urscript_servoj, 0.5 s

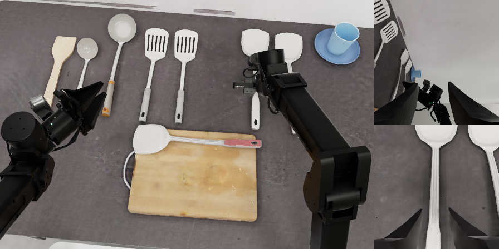R joints 15 131 108 -33 7 10, 560 -178 55, 55 2 -83, 4 -100 0, 34. L joints 3 77 35 41 39 -89, 390 221 229, 82 -57 -1, 2 0 100, 39. Camera 35 1 854, 43 2 -90, 9 -100 2
servoj([0.2614, 2.2857, 1.8799, -0.5764, 0.1201, 0.1752]) # right
rq_move(157) # right
servoj([0.0479, 1.3476, 0.6034, 0.7239, 0.6818, -1.5594]) # left
rq_move(141) # left

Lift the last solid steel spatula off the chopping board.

servoj([0.2826, 2.1333, 1.6769, -0.4920, -0.0702, -0.0639]) # right
rq_move(158) # right
rq_move(140) # left
